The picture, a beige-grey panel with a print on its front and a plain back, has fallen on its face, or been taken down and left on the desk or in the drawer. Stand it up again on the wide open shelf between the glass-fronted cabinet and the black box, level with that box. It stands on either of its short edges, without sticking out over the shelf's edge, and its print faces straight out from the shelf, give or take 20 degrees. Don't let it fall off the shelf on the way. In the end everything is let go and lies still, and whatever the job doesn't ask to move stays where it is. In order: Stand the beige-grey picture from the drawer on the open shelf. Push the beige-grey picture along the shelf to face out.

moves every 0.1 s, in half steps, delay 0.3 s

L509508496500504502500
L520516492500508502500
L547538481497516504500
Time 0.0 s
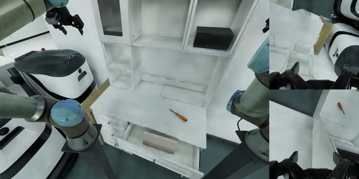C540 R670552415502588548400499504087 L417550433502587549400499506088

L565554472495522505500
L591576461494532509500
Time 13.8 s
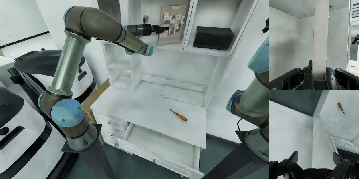C540 R670552415502588548400499504087 L559560489599499517517499401025

L500510500
L500510500
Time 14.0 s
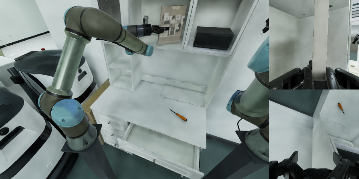C540 R670552415502588548400499504087 L559560489599499517517499401025

L500500500
L500500500
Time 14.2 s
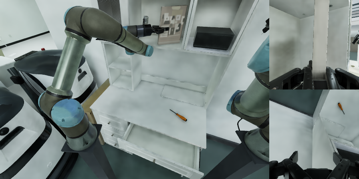C540 R670552415502588548400499504087 L559560489599499517517499401025

hold
hold
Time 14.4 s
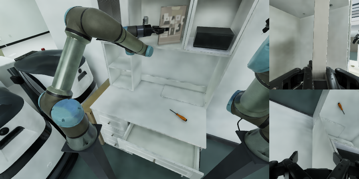C540 R670552415502588548400499504087 L559561489599499517517499401024

hold
L500500500500500500526
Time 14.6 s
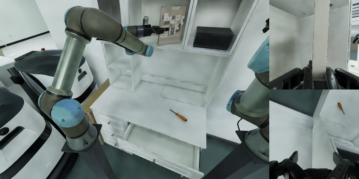C540 R670552415502588548400499504087 L559561489599499517517499401024

L500500500500500500526
L500500500500500500526
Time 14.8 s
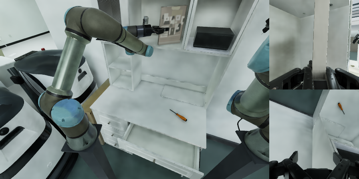C540 R670552415502588548400499504087 L559561489599499517517499401024

L500500500500500500519
L500500500500500500506
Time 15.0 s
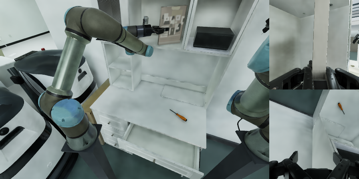C540 R670552415502588548400499504087 L559561489599499517517499401028

hold
hold
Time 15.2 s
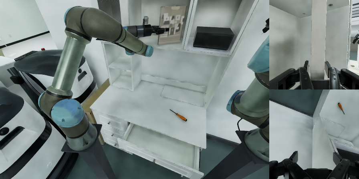C540 R670552415502588548400499504087 L559561489599499517517499401047

hold
hold
